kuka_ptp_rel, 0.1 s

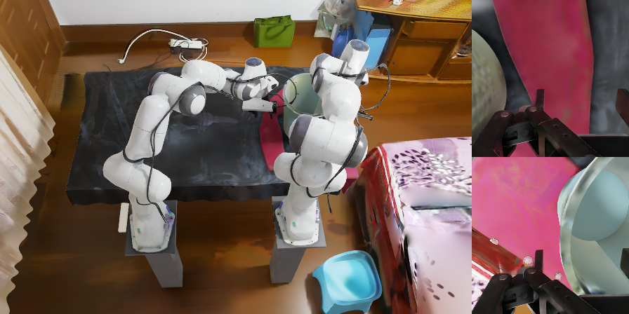R joints -17 -30 -8 -148 2 121 24, 360 -458 292, 7 6 -100, 77 63 9, 75. L joints -29 41 -17 -96 0 140 -27, 480 -204 66, -8 -19 -98, 26 94 -21, 70. Camera -720 10 1599, 54 -4 -84, -5 -100 1

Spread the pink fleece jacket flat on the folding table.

R: PTP_REL {A1 -0.01, A2 0.17, A3 -0.02, A4 -0.23, A5 0.02, A6 0.40, A7 -0.05}
R: GRIP(75.4)
L: PTP_REL {A1 -0.24, A2 0.19, A3 0.22, A4 -0.03, A5 0.14, A6 0.25, A7 -0.08}
L: GRIP(70.4)
